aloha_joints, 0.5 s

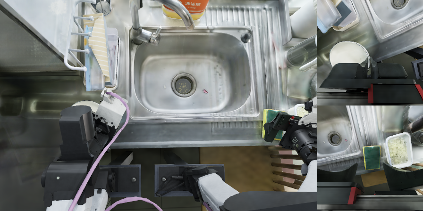R joints -73 89 50 -29 -34 -56, 160 -411 64, 62 -13 -77, -18 -98 2, 87. L joints 2 38 27 -50 10 28, 156 129 78, 48 -15 -86, -44 -89 -10, 6. Camera 141 0 698, 13 -5 -99, 0 -100 5
[0.039, 0.665, 0.480, -0.876, 0.166, 0.483, 0.07, -1.268, 1.555, 0.873, -0.508, -0.588, -0.984, 1.00]

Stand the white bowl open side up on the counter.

[0.042, 0.663, 0.351, -0.766, 0.171, 0.486, 0.00, -1.273, 1.672, 0.828, -0.389, -0.595, -0.999, 1.00]
